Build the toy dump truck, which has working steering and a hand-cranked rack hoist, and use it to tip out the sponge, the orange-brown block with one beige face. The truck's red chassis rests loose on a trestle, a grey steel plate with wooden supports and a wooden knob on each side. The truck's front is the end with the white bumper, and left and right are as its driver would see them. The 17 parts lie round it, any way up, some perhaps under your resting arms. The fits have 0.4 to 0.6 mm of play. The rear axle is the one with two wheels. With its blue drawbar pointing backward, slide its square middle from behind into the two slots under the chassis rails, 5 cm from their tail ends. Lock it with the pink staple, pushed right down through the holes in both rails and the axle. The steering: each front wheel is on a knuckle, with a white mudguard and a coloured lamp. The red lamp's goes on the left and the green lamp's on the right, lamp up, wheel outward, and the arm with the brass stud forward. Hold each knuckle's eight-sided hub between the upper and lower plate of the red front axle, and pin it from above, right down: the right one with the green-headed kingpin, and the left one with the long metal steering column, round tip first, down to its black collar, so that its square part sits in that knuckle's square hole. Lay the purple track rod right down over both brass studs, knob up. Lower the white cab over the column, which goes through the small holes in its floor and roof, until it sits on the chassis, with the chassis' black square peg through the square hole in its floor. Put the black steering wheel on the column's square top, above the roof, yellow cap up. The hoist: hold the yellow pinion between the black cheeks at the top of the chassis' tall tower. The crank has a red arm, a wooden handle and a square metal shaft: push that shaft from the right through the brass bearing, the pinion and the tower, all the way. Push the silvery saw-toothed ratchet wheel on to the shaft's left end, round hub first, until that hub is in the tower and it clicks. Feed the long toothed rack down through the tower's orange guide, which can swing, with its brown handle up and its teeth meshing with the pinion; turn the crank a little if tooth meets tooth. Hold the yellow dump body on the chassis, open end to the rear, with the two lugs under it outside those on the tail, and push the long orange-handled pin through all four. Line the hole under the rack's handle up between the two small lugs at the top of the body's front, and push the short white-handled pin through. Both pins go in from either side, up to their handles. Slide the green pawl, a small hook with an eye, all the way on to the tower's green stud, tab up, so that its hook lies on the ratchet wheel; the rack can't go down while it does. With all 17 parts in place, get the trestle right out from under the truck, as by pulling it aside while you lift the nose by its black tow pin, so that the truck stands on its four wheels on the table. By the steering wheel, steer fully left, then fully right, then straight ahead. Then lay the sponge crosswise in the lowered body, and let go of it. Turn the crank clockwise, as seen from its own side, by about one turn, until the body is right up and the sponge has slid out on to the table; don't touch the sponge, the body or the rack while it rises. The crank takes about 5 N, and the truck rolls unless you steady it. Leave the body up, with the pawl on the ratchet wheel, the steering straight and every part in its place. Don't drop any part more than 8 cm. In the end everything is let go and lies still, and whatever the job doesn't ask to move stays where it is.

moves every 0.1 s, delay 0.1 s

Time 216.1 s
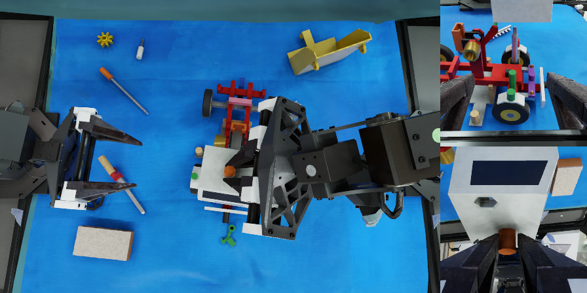C576 R507601268448585506485497401015 L468615271599509493493498400062

R501516496503497498490
R500513497502498498490
R500513497502498498490
R500514498
